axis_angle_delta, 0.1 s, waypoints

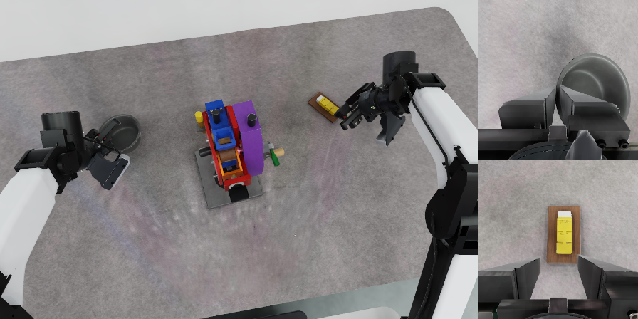R 544 -333 57, 41 29 -87, 58 -82 0, 43. L 525 266 81, 54 -3 -84, 51 -78 36, 5. Camera 162 1 748, 38 -6 -92, -16 -99 0

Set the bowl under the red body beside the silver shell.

right position: 0.0 0.0 0.1; rotation: -0.28 0.45 -0.85 0.3; gripper: 4.4
left position: -1.5 -6.3 2.5; rotation: -0.43 -0.28 -0.86 17.9; gripper: 0.0
